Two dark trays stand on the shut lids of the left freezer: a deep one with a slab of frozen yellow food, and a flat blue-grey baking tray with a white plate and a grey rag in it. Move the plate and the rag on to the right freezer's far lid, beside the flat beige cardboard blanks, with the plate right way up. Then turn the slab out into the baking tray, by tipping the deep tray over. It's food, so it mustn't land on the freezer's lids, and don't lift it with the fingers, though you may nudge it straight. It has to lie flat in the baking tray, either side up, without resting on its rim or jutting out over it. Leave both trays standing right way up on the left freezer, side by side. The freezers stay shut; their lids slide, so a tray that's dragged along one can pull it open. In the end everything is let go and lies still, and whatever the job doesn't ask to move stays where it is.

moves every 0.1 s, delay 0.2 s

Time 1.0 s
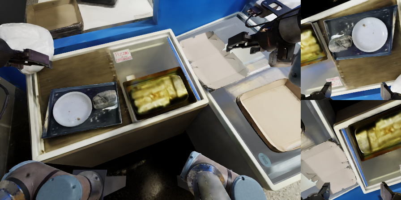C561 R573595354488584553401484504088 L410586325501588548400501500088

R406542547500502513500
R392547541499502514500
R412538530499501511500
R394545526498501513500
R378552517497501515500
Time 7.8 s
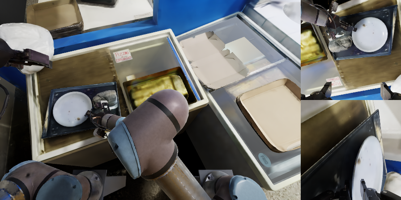C561 R408686324419545538455411510022 L410586325501588548400501500088

R497500501500500500479
R498500501500500500479
R499500500500500500479
hold
R500500500500500500486
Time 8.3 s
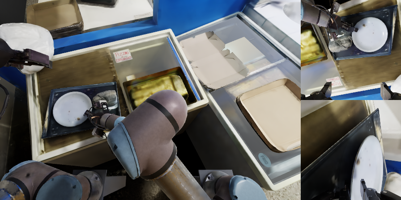C561 R407687325419545538455411510014 L410586325501588548400501500088

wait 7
R501499500
R501498500
R501495499
R502492499
R502488499
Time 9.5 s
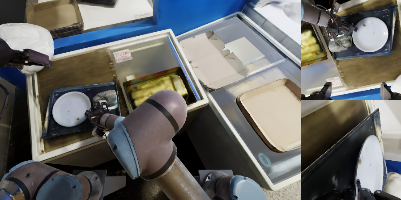C561 R407687324419545538455411510005 L410586325501588548400501500088

R502485499
R502483499499501501496
R502480499499501502496
R503479500498502504496
R503477500497502505496
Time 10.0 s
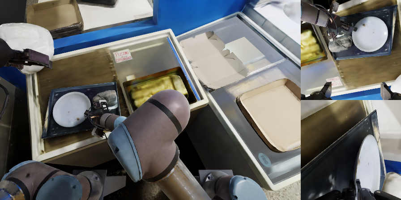C561 R407684324419545537455411510005 L410586325501588548400501500088

R503476501497503505496
R504475502497503506496
R505475502497503505496
R506476503497503505496
R508477503497502504496
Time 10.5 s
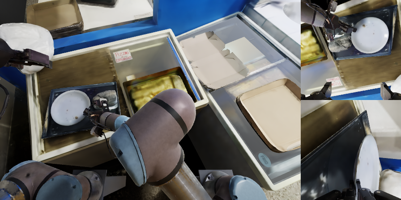C561 R408678323418543538459410514005 L410586325501588548400501500088

R510479504498502504496
R513481504
R515482505
R517483506
R517483506
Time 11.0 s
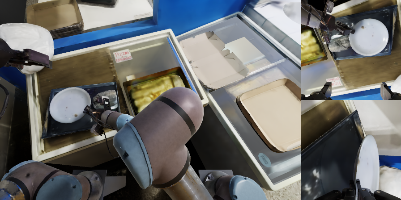C561 R411672324417541539463409518005 L410586325501588548400501500088

R517483506
R517484506
R518484506
R518484506
R518484506
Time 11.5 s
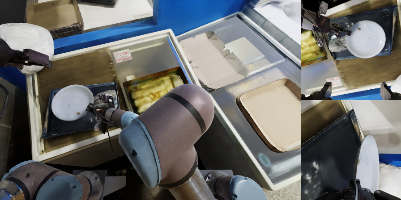C561 R417668326417541539463409518005 L410586325501588548400501500088

R518484506
R517485505
R515486505
R512489504
R510491504
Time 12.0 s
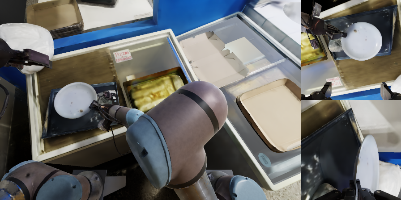C561 R422664327417541539463409518005 L410586325501588548400501500088

R506493503
R504495502
R502496502
R501497501
R500497501
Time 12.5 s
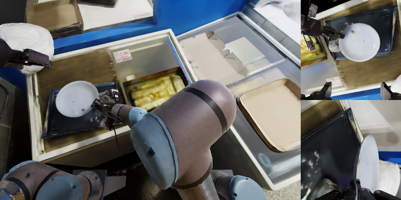C561 R424663328417541539463409518005 L410586325501588548400501500088

R500497501
R500497501
R500498501
hold
hold
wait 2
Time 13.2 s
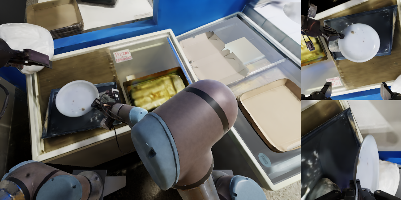C561 R424662328417540539464409517005 L410586325501588548400501500088

R502500507
R510501524500503499496
R522502552500507499496
R540503586500512499496
R562504620499518499496
R555505602499515499496
R576505624499519499496
R560505592499514499496
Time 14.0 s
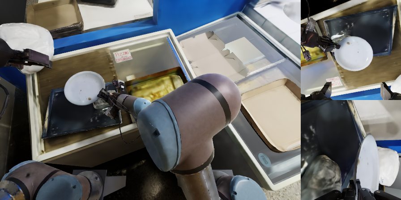C561 R434662350422541548465409521005 L410586325501588548400501500088

R587505617499519499496
R570505590499515500496
R605505617499520500496
R584505590499516500496
R624505615499521499496
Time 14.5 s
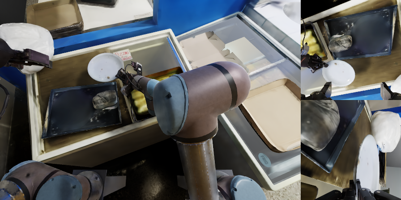C561 R456662382432541560469409527005 L410586325501588548400501500088

R599505588499517499496
R642505609499522499496
R613504582499517500496
R587504560499513500496
R625504572499518500496
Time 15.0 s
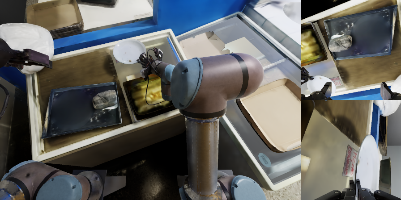C561 R490663413445542573475409533005 L410586325501588548400501500088

R599504555499514500496
R656504574499521500496
R626504556499517500496
R597503541499513500496
R637503546499517500496
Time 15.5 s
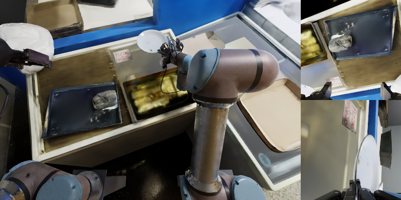C561 R525663433459542581481409537005 L410586325501588548400501500088

R607503534499513500496
R663503541499519500496
R630503530499515500496
R599504520499512500496
R633503518499516500496
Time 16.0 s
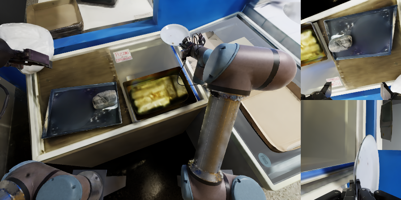C561 R563663446472542586487409540005 L410586325501588548400501500088

R603503512499512500496
R649503510499517500496
R617503506499513500496
R646503500499517500496
R611503497499513500496
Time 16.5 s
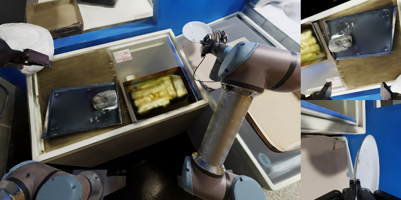C561 R599663451486543589493410542005 L410586325501588548400501500088

R630503491499515500496
R633503485499515500496
R606503487499512500496
R598503485499511500496
R573503487499508501496
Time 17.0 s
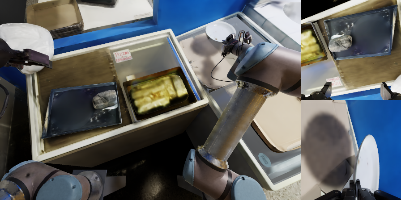C561 R637663449499543590499410543005 L410586325501588548400501500088

R550503490499506501496
R531503493500504501496
R516503496
R508503498
R503503499
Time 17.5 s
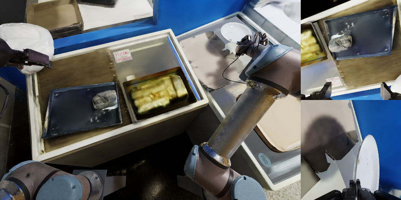C561 R655663446506544590503410544005 L410586325501588548400501500088

R501503499
R500503500
R500502500
hold
hold
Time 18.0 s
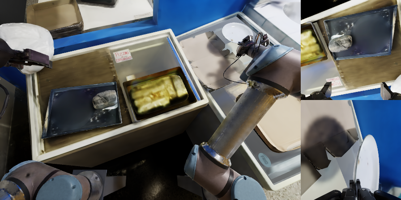C561 R656663446506543590503410543005 L410586325501588548400501500088

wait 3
R502501501499499499496
R504502502
R508505504498499499496
R512507506498499498496
R514509508497499498496
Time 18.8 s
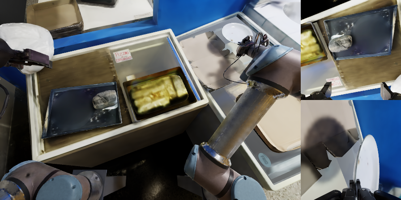C561 R656663446506544590503410544005 L410586325501588548400501500088

R516510509497499498496
R517511509497498498496
R518511509497498498496
R518511509497498498496
R518511509496498497496
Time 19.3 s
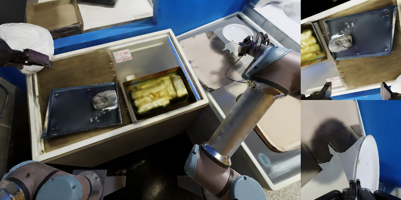C561 R661666449505546588500411546005 L410586325501588548400501500088

R518511509496499497496
R518511509496499497496
R518511509497499497496
R518511509497499498496
R518511509497499498496
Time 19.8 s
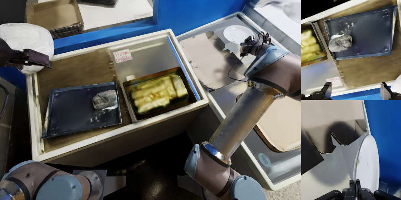C561 R666669452505549587497413550005 L410586325501588548400501500088

R518511510497499498496
R518511510496498498496
R518511509496498498496
R518511509496498497496
R518511509497499497496
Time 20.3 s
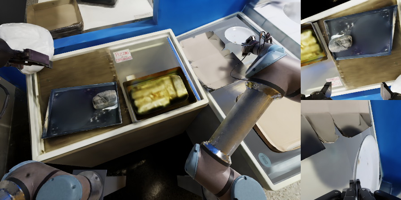C561 R671672455505552585494415552005 L410586325501588548400501500088

R514508507498499498496
R514508507498499498496
R513508506
R512507505498499499496
R511507505498499499496
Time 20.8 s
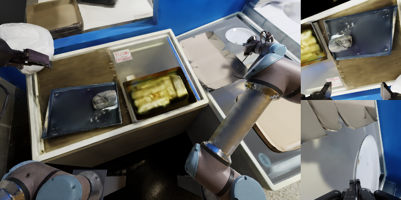C561 R676675457505554584492417554005 L410586325501588548400501500088

R511507505498499499496
R510507505498499498496
R509506505
R508506504
R508505504498500499496
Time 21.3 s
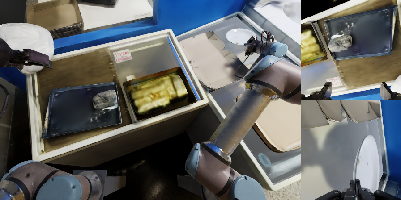C561 R679677459505556583490418556005 L410586325501588548400501500088

R508505504
R507505503
R507505503498500499496
R505505502
R504505501
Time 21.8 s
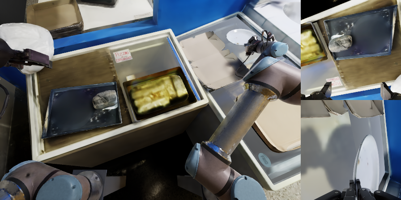C561 R681678460505557582489419557005 L410586325501588548400501500088

R503505501
R503506501
R502505501
R502505500
R502505500
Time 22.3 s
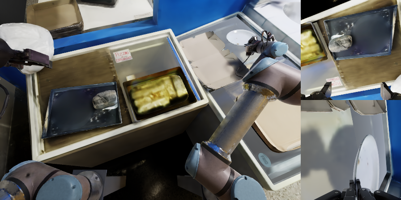C561 R682680461505558582489419558005 L410586325501588548400501500088

R502506500
R501506500
R501506500
R501505500
R501505499
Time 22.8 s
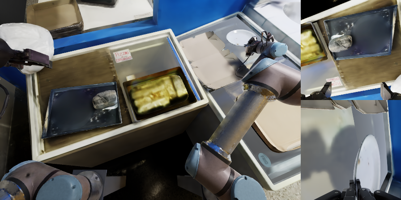C561 R682681461505558582489419558005 L410586325501588548400501500088

R501505499
R501506499
R501505500
R501504500
R501503500
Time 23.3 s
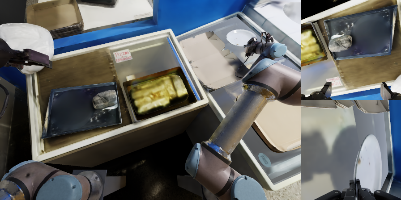C561 R682682461505558582489419558005 L410586325501588548400501500088

R500503499500500500517
R500503499500500500517
R500502499500500500517
R500502499500500500517
R500502499500500500513
